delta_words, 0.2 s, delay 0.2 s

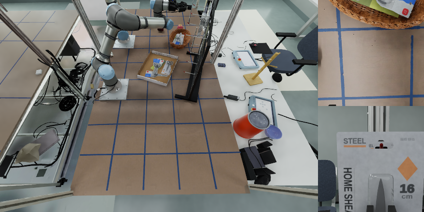R 245 512 1195, 97 0 -23, -23 0 -97, 16. L 26 643 1484, 0 100 0, 1 0 -100, 87. Camera 997, -1 87 48, 100 1 0

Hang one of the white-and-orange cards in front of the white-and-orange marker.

R right 14 down 2 near 5 tipaway 0 close 16 L right 0
